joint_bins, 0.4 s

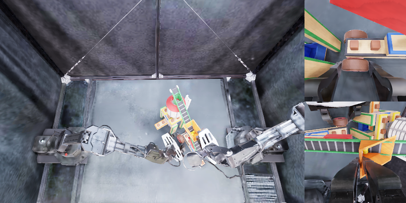R joints 26 -18 27 -35 80 1, -8 -172 223, 48 28 -83, 71 44 56, 3. L joints -10 41 -8 54 47 109, 31 -118 28, 54 -44 -72, -81 -51 -29, 51. Camera -188 18 1056, 40 2 -92, 0 -100 -2

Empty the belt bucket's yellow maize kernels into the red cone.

106 130 108 131 131 99 0 127 128 129 129 128 127 45
